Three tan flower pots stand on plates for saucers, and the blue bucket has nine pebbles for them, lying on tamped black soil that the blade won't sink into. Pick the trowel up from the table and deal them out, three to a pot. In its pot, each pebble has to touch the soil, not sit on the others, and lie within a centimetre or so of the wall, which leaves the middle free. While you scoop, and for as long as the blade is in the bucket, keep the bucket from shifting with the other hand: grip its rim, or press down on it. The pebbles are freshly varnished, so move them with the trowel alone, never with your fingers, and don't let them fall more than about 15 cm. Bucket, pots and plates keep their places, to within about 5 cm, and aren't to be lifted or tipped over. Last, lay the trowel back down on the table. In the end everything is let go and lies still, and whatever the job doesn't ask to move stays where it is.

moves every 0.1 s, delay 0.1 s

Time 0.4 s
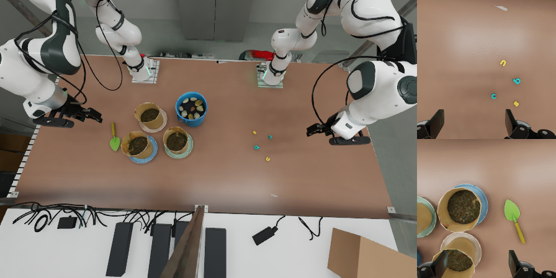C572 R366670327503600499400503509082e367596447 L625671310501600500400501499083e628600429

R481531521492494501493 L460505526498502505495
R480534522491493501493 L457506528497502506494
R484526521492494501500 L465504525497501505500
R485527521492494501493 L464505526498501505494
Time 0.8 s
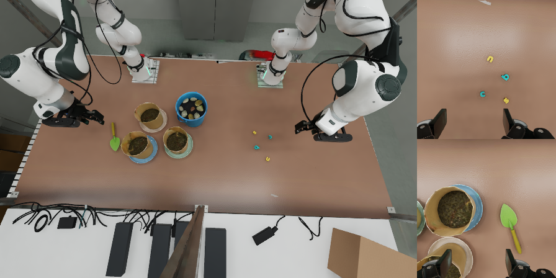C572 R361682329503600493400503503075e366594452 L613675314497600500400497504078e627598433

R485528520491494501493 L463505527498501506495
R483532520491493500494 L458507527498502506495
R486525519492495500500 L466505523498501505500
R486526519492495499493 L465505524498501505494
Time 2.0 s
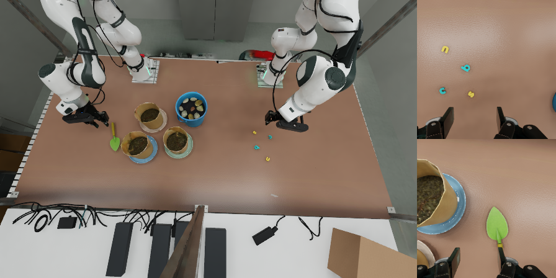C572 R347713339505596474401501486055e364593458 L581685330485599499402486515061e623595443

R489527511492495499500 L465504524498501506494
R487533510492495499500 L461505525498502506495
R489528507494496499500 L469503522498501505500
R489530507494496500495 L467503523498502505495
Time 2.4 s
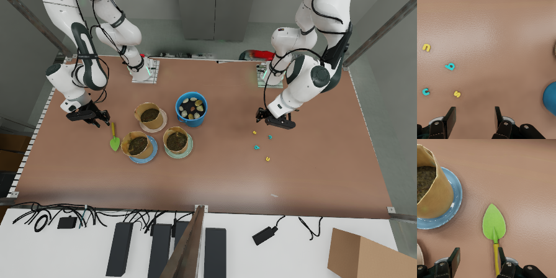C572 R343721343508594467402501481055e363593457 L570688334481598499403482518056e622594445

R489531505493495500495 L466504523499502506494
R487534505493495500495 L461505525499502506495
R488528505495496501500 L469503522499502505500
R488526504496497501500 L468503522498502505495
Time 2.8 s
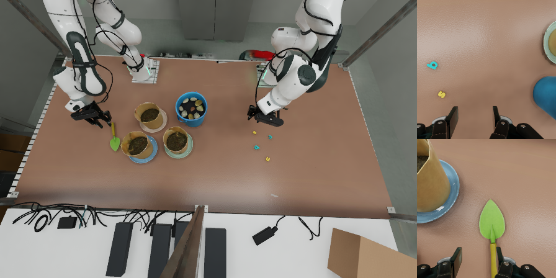C572 R340731346511592461403502476050e363595451 L560692340478597499405478522050e621594446

R489523501495497500500 L466504522498502505494
R488522499494496500500 L461505523499502506495
R489517496495497500500 L468503520499502505500
R490513494497498500500 L467504520499502505496
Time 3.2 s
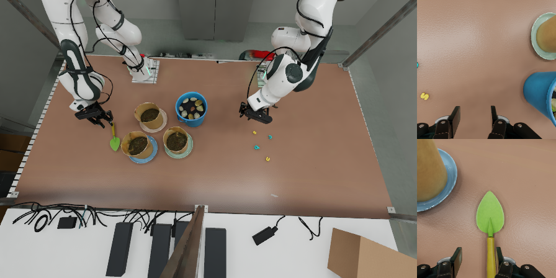C572 R337738349513590458404501472050e363596446 L549695345474597500407475526045e619594446

R493510493497499500500 L465506519499502506495
R496508492497499499500 L460508520500502506495
R498506492497499499500 L468507516500502505500
R498503492 L466508516500502505500
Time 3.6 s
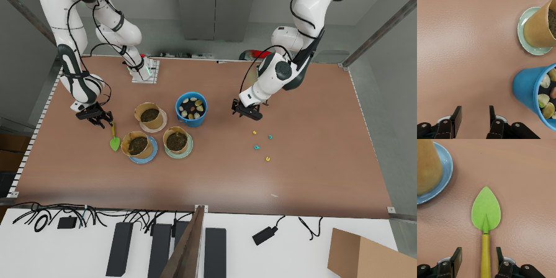C572 R335742350513589457404500471050e362598442 L540697351470596500409472529040e618594447

R499501492 L463510515500502506500
R500500492 L459512516500503506500
R501499492 L456513518501504506500
R501499492 L454514518501504506500
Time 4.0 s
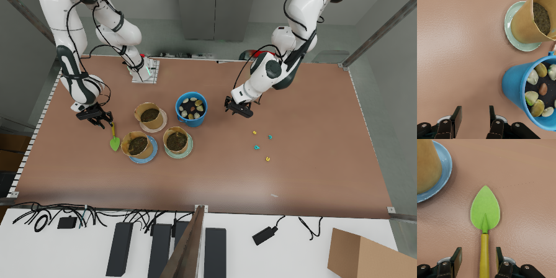C572 R334743350513589456404500471050e362598441 L530700356467594501411469532040e616595446

R500499493 L457512516501504506500
R499500496 L456512515501504507500
R499501498 L456510514501504507500
L458509512500504506500
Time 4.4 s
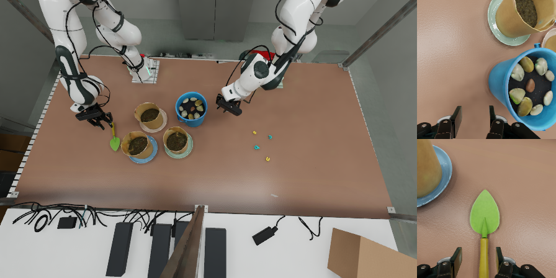C572 R334742348514588455404500471050e362598440 L518704362463593503413465535040e613596444

L468505507500503505500
L471503505501503505500
L474502504501503505500
L474501503501502505500
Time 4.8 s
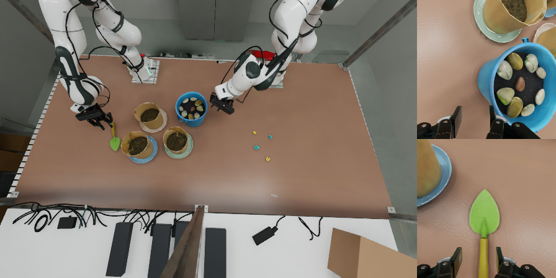C572 R334743348514588455404500471050e362599440 L510707366461592504415463538040e611597441

L475501503500503505500
L477501503500502505500
L480500502501502504500
L482500501501502504500
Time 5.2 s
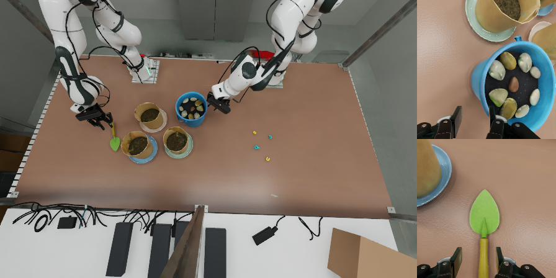C572 R334743348514588455404500471050e362599440 L506709368460591505417461539040e609598440

L482499501501502504500
L482499501500502504500
L483499501500502504500
L485498500500502504500
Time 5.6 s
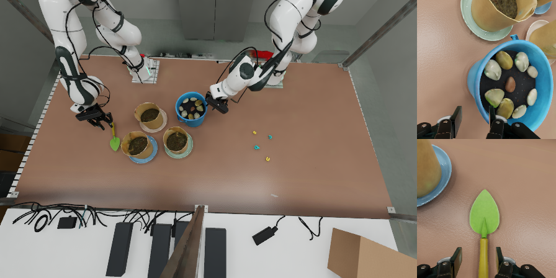C572 R334743348514588455404500471050e362599440 L503709369459591505417460540040e608599439

L488497499501501504500
L490497498501501503500
L491497497500501503500
L491497497500501503500
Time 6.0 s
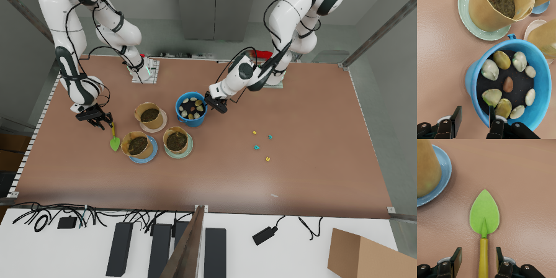C572 R334743348514588455404500471050e362599440 L502709370458591506418460540040e608599438

L492497498
L494499499
L496500500
hold
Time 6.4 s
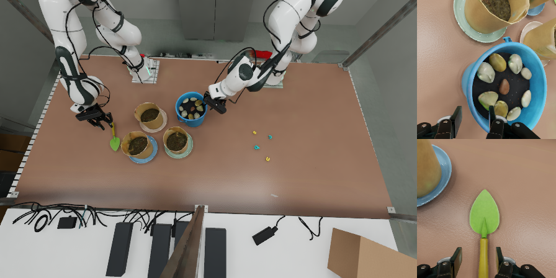C572 R334743348514588455404500471050e362599440 L500709369456590506419458541040e607599438

hold
hold
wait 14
R499505500 L500503498
R499510499 L500506497
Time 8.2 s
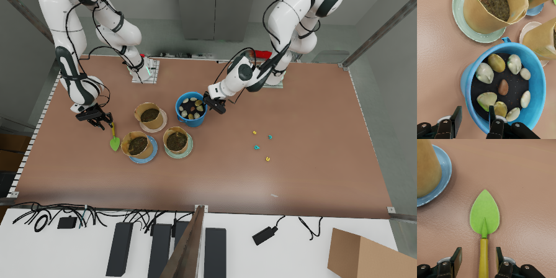C572 R335743348514588455404500471050e362599440 L499709369456590506419458541040e607600437

R497523498 L498515493
R496534496 L496522491
R496535495 L496523491
R496539492502498501494 L495523493
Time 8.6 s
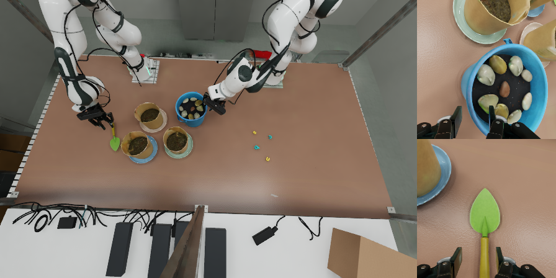C572 R335745349513588454404500472050e362599438 L499711368456590506419457540040e607600436

R496538490502499500494 L494520494
R496536490501499500494 L493516495
R496531491 L493513495
R496528491 L494511496
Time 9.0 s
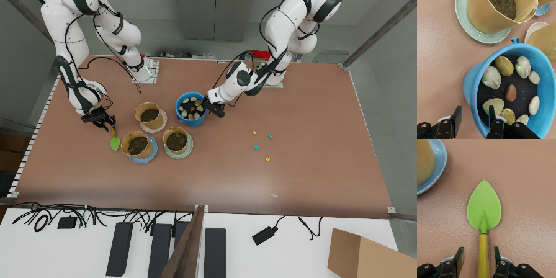C572 R334752349513588455404499471044e361603432 L499716367456590506419457540040e605602433

R497524492 L494511496
R497522492 L494511496
R497522493 L494511497
R497521493 L494510497
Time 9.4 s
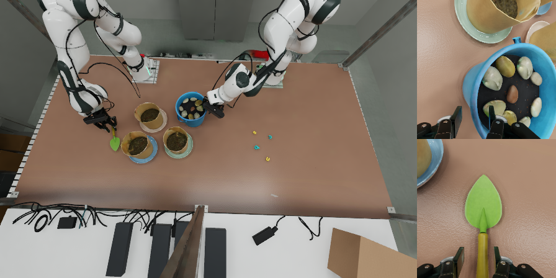C572 R334756348513588455404499471044e361605428 L498718367456589506419457540040e604603432

R497521493 L495510497
R497520493 L495510497
R497518493 L495508496
R496516494 L496507496
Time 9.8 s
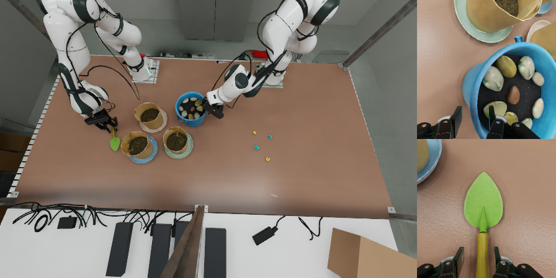C572 R334759348513588455404499471044e361606426 L498720368456589506419457540040e604603431

R496514494 L496506496
R497513494 L496505496
R497512494 L497504496
R497512494 L497504497
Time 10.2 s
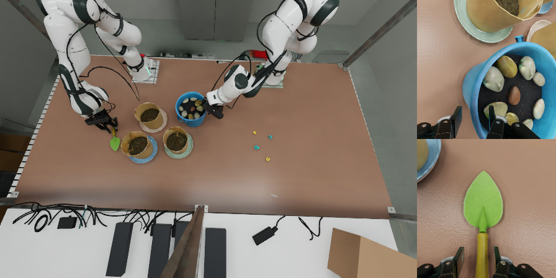C572 R334759348513588455404499471044e361607425 L497721368456589506419457540040e603604430

R497512495 L497504497
R497510497 L498504497
R498506498 L499503497
L501502498
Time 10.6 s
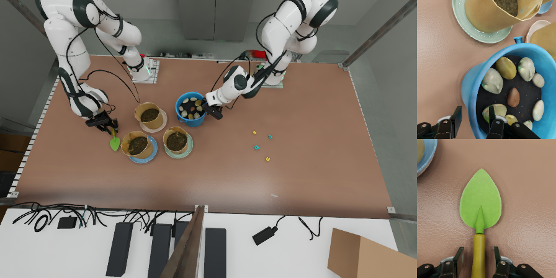C572 R333762347513588455404500471044e360609423 L496721367455589506419457540040e603604430

R500500500 L500500500500500500500
R500500500 L500500500
hold
hold
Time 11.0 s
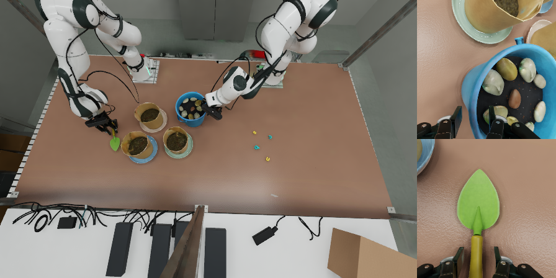C572 R333762346513588455404500471044e360609422 L496722367456589506419457541040e602605429

hold
R501500502
R501500502
R502499501
R503497501
R505497499501501500500
R506496498
R505496498
R503496499
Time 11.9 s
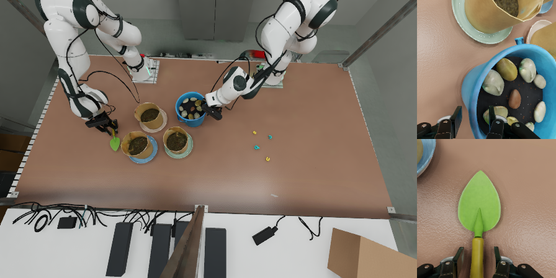C572 R334762345514588455405500470044e360609422 L496722367456589506419457541040e602605429

R501496500
R501496500
R501496500
R501497500
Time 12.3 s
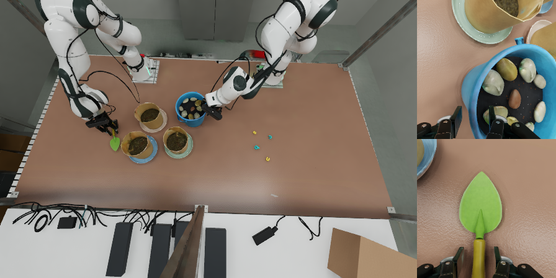C572 R334762345514588455404500471044e360609422 L496722367456589506419457541040e602605429

R501497501
R501497501
R501497501
R500497501
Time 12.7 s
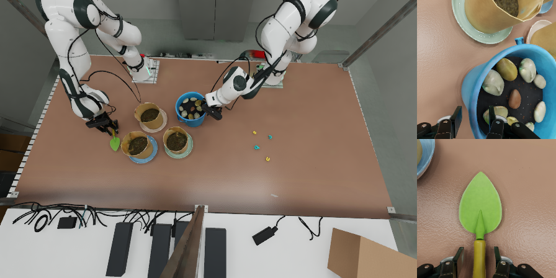C572 R334762345513589455404500472044e360609422 L496722367456589506419457541040e602605429

R499497501
R499497501
R499497501
R499497501
R500497501
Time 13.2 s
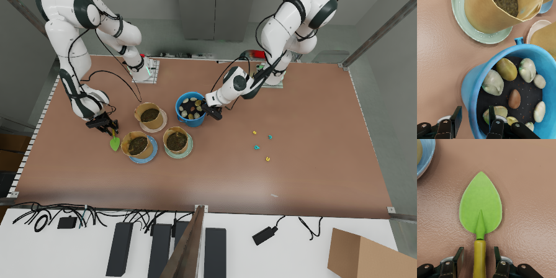C572 R334762345513589456404500472044e360609422 L496722367455589506419457541040e602605429

R500497501
R501498501
R501499502
R502500502
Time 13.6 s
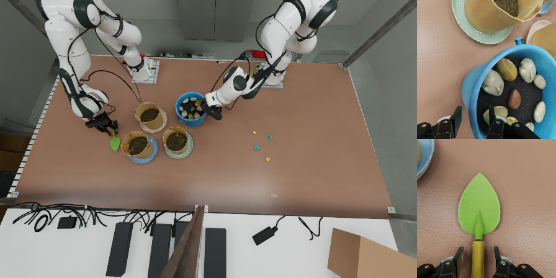C572 R334762345513588455404499472044e360609422 L496722367455589506419457540040e602605429

R502500503
R502500503
R502500502
R502500501
hold
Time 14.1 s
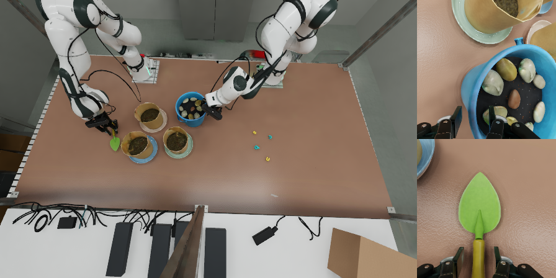C572 R334762345513589455404500472044e360609423 L496722367455589507419457540040e602605429

hold
hold
hold
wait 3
R499500500500500500460 L500499500500500500460
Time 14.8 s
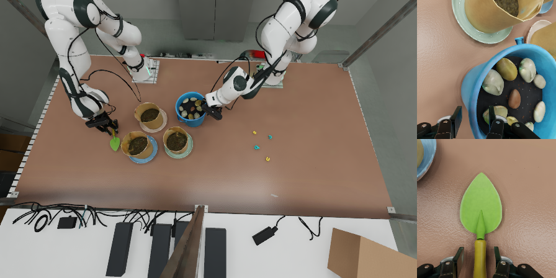C572 R334761345513588455404500472044e361609423 L496722367455589507419457540040e602605429

R499500500500500500460 L500499500500500500460
R499500500500500500460 L500499500500500500460
R499500500500500500471 L500499500500500500476
R500500500500500500483 L501500500500500500489
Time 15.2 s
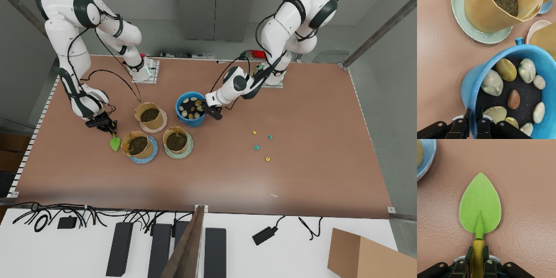C572 R334761345513588455404500472017e361609423 L496722367455589507419457540011e602605429

R500500500500500500483 L501500500500500500489
R500500500500500500483 L501500500500500500489
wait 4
R500496500
R500491500501500500490
R501478501502500500490
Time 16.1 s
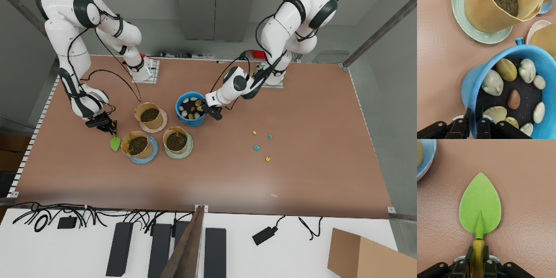C572 R334761345513589456404500471017e361608423 L496722367455589507419457540011e602605429

R502467501503501501490
R506456503503502502490
R510450504504503503490 L501499500
R512452506504503503490
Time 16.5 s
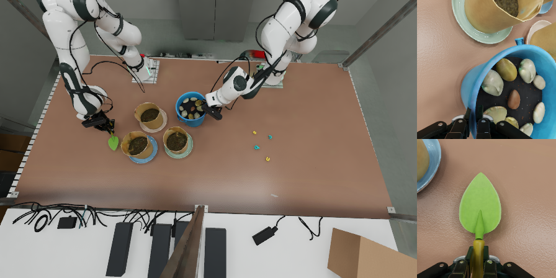C572 R335754345514590459404501471017e361605429 L496722367455589507419456540011e602605429

R516453507504504502490
R517454509504505503490
R517454509504506503490 L501498500
R513465506502505502490
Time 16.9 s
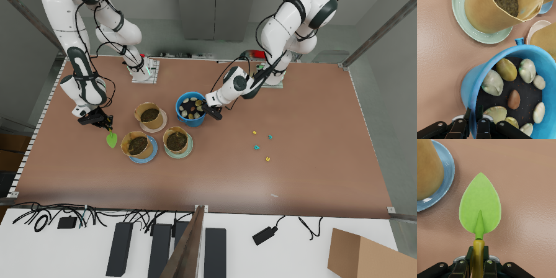C572 R340740346511593465404501473017e364598442 L496722367455589507419456540011e602605429

R514463505501505501490
R515462504503504501490
R517457503504505501490
R513463501502504501490
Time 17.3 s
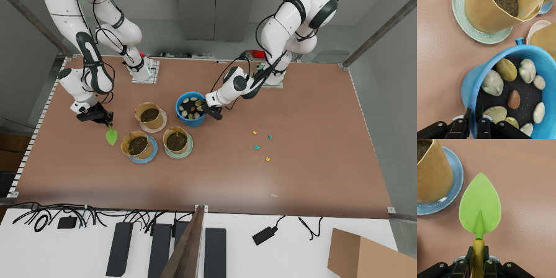C572 R345731349507595470403500477017e363594454 L496722367455589507419456540011e602605429

R514460501502504501490
R515459501503504501490
R518455501504505501490
R513462497502504501490
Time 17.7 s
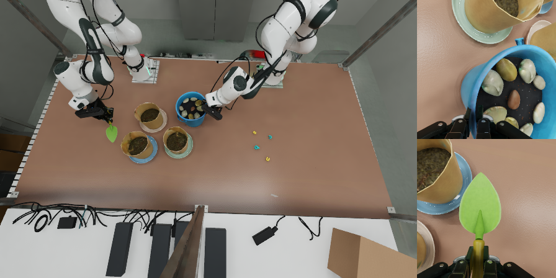C572 R351721351505597475402500480017e363592464 L496722367455589507419456540011e602605429

R516461494502504501490
R518461494503505502490
R524459494505506502490
R518466492503505501490
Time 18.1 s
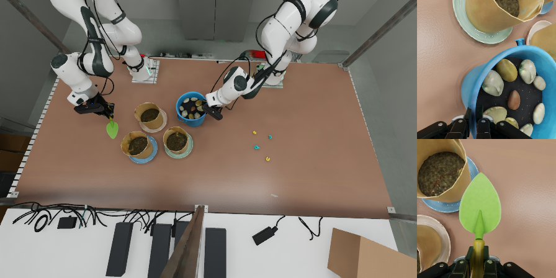C572 R357711354504598479401501484017e364592472 L496722367455589507419457540011e603605429

R522467492503505501490 L499498501
R525468494503506501490 L499498501
R531465495504507502490 L499498501
R526470493502505501490 L499498500
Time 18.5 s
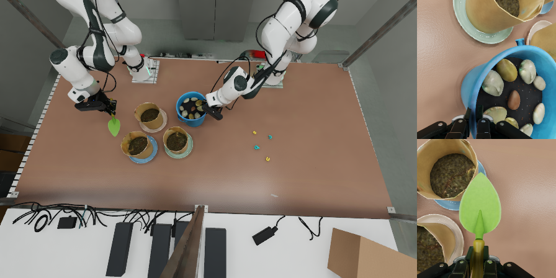C572 R364704356502599484401501490017e365592476 L496722367455589507419457540011e603605429

R529469493502505501490 L498499500
R531469494503506501490 L498499500
R537466495504507501490 L498499500
R532471492503505500490 L498499500
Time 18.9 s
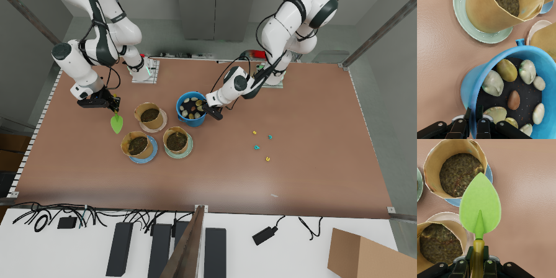C572 R372697358500599489400500496017e367592478 L496722367455589507419457540011e603605429

R535469492503505500490 L498499500
R536469493504505500490 L498499500
R541466494504506499490 L498499500
R536472491503505499490 L498499500
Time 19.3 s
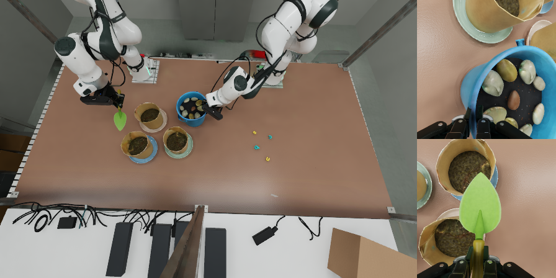C572 R381689359498600494400498502017e368592479 L496722367455589507419457540011e603605429

R539472490503505498490 L498499500
R542472491504506498490
R547469492505506497490
R542475489504505496490
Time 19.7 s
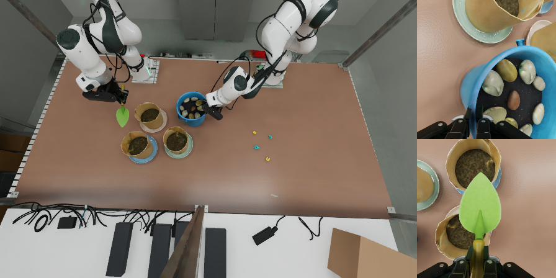C572 R388682361496600498400496508017e369592479 L496722367455589507419457540011e603605429

R546476488505505495490
R549476487506506495490
R553475487507506495490
R548479485506505495490
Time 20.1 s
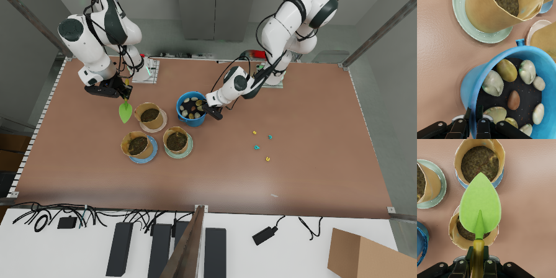C572 R396674363496600501401495514017e370592478 L496722367455589507419457540011e603605429

R546482485506504494490
R542485485506503494490
R540486485506503494490
R538487485505503494490
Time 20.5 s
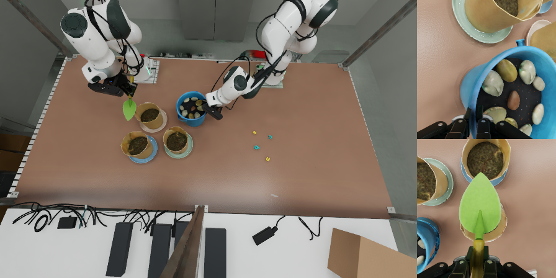C572 R404669364496600505402495519017e371592474 L496722367455589507419457540011e603605429

R536488486504502494490
R533490486504502494490
R531492487503501494490
R530493487503501494490
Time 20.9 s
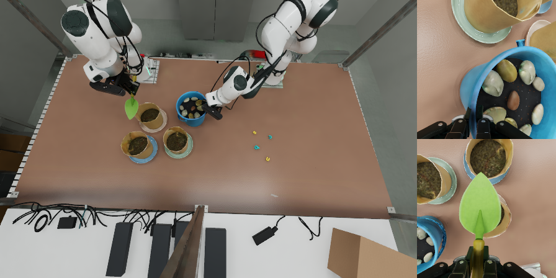C572 R408666364497600508403495522017e372592471 L496721367455589507419457540011e603605429

R530493487503501494490
R530493488504501494490
R529494488503500494490
R527496487503500494490
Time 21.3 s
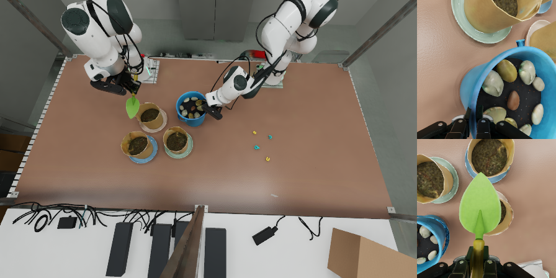C572 R410664364497600509403495524017e372592470 L496721367455589507419457540011e603605429

R525497487503500494490
R523498487503500494490
R523498487502499494490
R522499487502499494490
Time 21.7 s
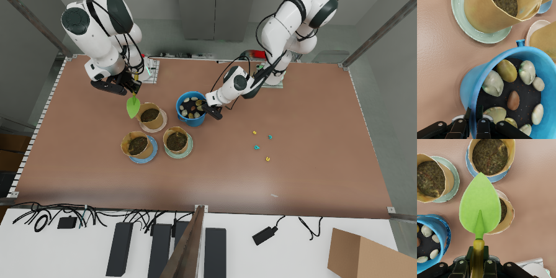C572 R411663364497600509403495524017e372592469 L496721367455589507419457540011e603605429

R522499487502499494490
R519499487502499495490
R513499488501499497490
R507499491
